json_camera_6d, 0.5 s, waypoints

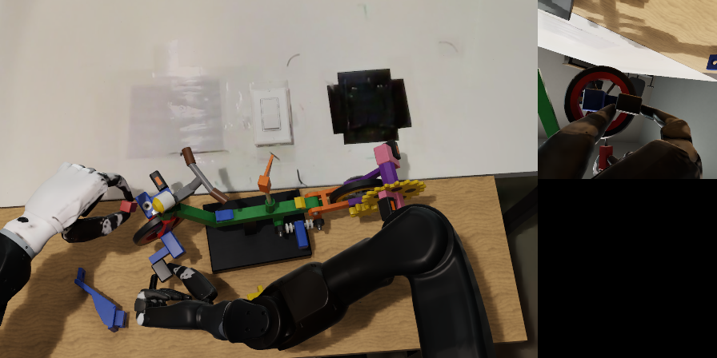R -161 142 1018, -43 -63 65, -80 60 6, 21, tips 15 89 169, 14 129 188, 6 91 124, -8 97 116, -31 110 118. L -200 40 959, 66 18 73, 22 -97 5, 14, tips -11 101 162, -12 141 168, -3 110 116, 11 112 111, 35 114 109. Camera 1118, 0 -35 -94
{"right": {"position": [-0.161, 0.142, 1.018], "rotation": [0.425, 0.493, 0.759, -0.799, 0.598, 0.058], "gripper": 0.021, "thumb": [0.015, 0.089, 0.169], "index": [0.014, 0.129, 0.188], "middle": [0.006, 0.091, 0.124], "ring": [-0.008, 0.097, 0.116], "little": [-0.031, 0.110, 0.118]}, "left": {"position": [-0.200, 0.040, 0.959], "rotation": [-0.717, -0.127, 0.685, 0.219, -0.974, 0.048], "gripper": 0.014, "thumb": [-0.011, 0.101, 0.162], "index": [-0.012, 0.141, 0.168], "middle": [-0.003, 0.110, 0.116], "ring": [0.011, 0.112, 0.111], "little": [0.035, 0.114, 0.109]}}

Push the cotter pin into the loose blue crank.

{"right": {"position": [-0.160, 0.142, 1.019], "rotation": [0.426, 0.493, 0.759, -0.799, 0.599, 0.059], "gripper": 0.000, "thumb": [0.015, 0.089, 0.169], "index": [0.014, 0.128, 0.188], "middle": [0.006, 0.091, 0.124], "ring": [-0.008, 0.097, 0.116], "little": [-0.031, 0.110, 0.118]}, "left": {"position": [-0.196, 0.040, 0.969], "rotation": [-0.628, -0.051, 0.776, 0.155, -0.986, 0.060], "gripper": 0.000, "thumb": [-0.011, 0.101, 0.162], "index": [-0.012, 0.141, 0.168], "middle": [-0.003, 0.110, 0.116], "ring": [0.011, 0.112, 0.111], "little": [0.035, 0.114, 0.109]}}
